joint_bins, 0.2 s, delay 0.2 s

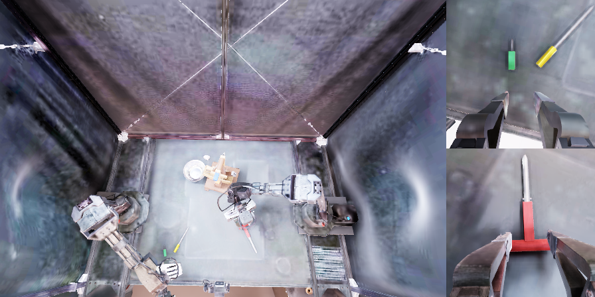R joints -10 25 12 35 83 -141, -60 -117 45, -64 -31 -70, -44 90 0, 37. L joints -47 12 20 5 69 23, -228 236 64, 20 5 -98, 27 -96 0, 30. Camera -165 3 1142, 42 -1 -91, 1 -100 1

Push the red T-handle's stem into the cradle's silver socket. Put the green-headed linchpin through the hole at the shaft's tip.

130 129 131 129 125 127 147 128 126 132 128 126 128 124
